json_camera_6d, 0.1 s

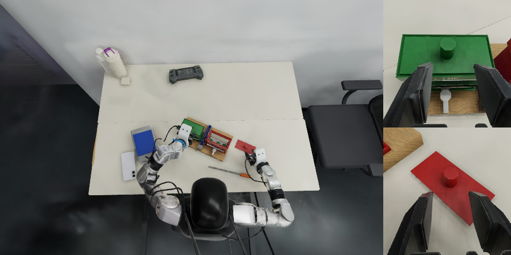R 306 132 1089, -28 -52 81, 94 -30 13, 34. L -6 19 1014, 37 -46 81, 90 41 -17, 38. Camera 1104, -1 -34 -94
{"right": {"position": [0.306, 0.132, 1.089], "rotation": [-0.176, -0.798, -0.577, 0.944, -0.303, 0.130], "gripper": 0.034}, "left": {"position": [-0.006, 0.019, 1.014], "rotation": [0.253, -0.787, -0.562, 0.895, 0.411, -0.172], "gripper": 0.038}}

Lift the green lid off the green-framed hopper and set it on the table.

{"right": {"position": [0.306, 0.132, 1.089], "rotation": [-0.176, -0.797, -0.578, 0.944, -0.302, 0.130], "gripper": 0.035}, "left": {"position": [-0.006, -0.006, 1.017], "rotation": [0.211, -0.774, -0.596, 0.916, 0.370, -0.156], "gripper": 0.036}}
